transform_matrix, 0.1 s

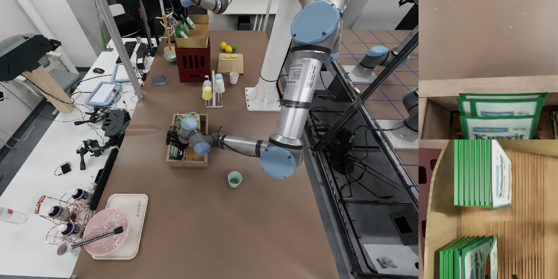R 618 -415 397, -34 -1 -94, -94 1 34, 25. L 597 545 46, 32 0 -95, -1 -100 0, 75. Camera 382 1113 1013, 2 -57 -82, -100 -3 -1
right matrix: -0.004 -0.940 -0.340 0.618 -1.000 0.007 -0.006 -0.415 0.008 0.340 -0.940 0.397; gripper: 0.025
left matrix: 0.946 -0.007 0.324 0.597 -0.008 -1.000 0.000 0.545 0.324 -0.002 -0.946 0.046; gripper: 0.075

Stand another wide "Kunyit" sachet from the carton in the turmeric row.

right matrix: -0.002 -0.941 -0.339 0.621 -1.000 0.005 -0.005 -0.414 0.007 0.339 -0.941 0.403; gripper: 0.024
left matrix: 0.946 -0.007 0.324 0.595 -0.007 -1.000 0.001 0.547 0.324 -0.003 -0.946 0.051; gripper: 0.049
